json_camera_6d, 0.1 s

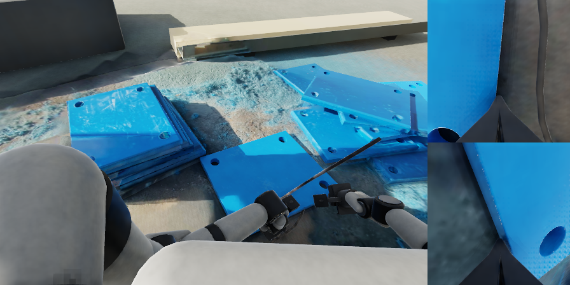R 443 218 808, -7 29 96, -8 -96 28, 0. L 181 284 718, 20 55 81, 49 66 -57, 0. Base. Camera 739, 3 -69 -72
{"right": {"position": [0.443, 0.218, 0.808], "rotation": [-0.995, 0.056, -0.087, -0.079, -0.956, 0.283], "gripper": 0.000}, "left": {"position": [0.181, 0.284, 0.718], "rotation": [0.849, -0.511, 0.134, 0.487, 0.659, -0.573], "gripper": 0.000}, "base": [0.000, 0.000, 0.000]}

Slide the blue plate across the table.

{"right": {"position": [0.443, 0.218, 0.808], "rotation": [-0.995, 0.057, -0.087, -0.079, -0.955, 0.284], "gripper": 0.000}, "left": {"position": [0.178, 0.283, 0.721], "rotation": [0.850, -0.509, 0.139, 0.490, 0.664, -0.565], "gripper": 0.000}, "base": [0.000, 0.000, 0.001]}
